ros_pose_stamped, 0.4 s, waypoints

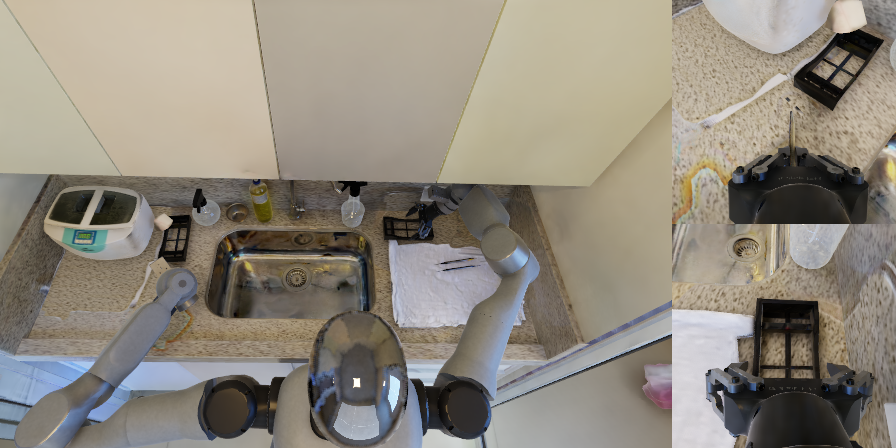R 648 -240 15, 5 48 -87, 100 0 6, 99. L 391 537 44, 40 39 -83, 69 -72 0, 8. Camera -113 41 1183, 55 -1 -83, 1 -100 2
right_pose: {position: {x: 0.6475, y: -0.2399, z: 0.0154}, orientation: {x: -0.680, y: -0.689, z: -0.197, w: 0.157}}
right_gripper: {position: 0.0990}
left_pose: {position: {x: 0.3913, y: 0.5372, z: 0.0442}, orientation: {x: -0.888, y: -0.357, z: -0.270, w: 0.110}}
left_gripper: {position: 0.0077}

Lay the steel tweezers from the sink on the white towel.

right_pose: {position: {x: 0.6359, y: -0.2423, z: 0.0485}, orientation: {x: -0.672, y: -0.688, z: -0.214, w: 0.169}}
right_gripper: {position: 0.0937}
left_pose: {position: {x: 0.3978, y: 0.4948, z: 0.0485}, orientation: {x: -0.905, y: -0.307, z: -0.279, w: 0.098}}
left_gripper: {position: 0.0000}
